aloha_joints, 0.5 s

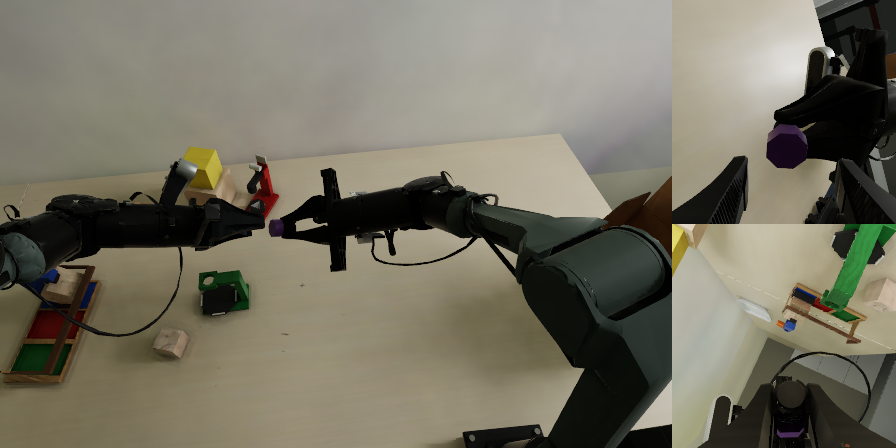R joints 19 113 -66 89 55 30, 359 8 209, 15 91 -38, -91 -2 -41, 20. L joints -7 100 -60 -78 58 50, 348 68 238, 22 -87 -45, -32 -50 81, 50. Camera 4 -34 723, 57 -5 -82, -9 -100 0
[-0.130, 1.740, -1.046, -1.360, 1.016, 0.879, 0.50, 0.325, 1.965, -1.154, 1.550, 0.951, 0.522, 0.20]

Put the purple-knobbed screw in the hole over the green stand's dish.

[-0.192, 1.790, -1.050, -1.423, 0.960, 0.973, 0.50, 0.325, 1.965, -1.154, 1.550, 0.951, 0.522, 0.04]
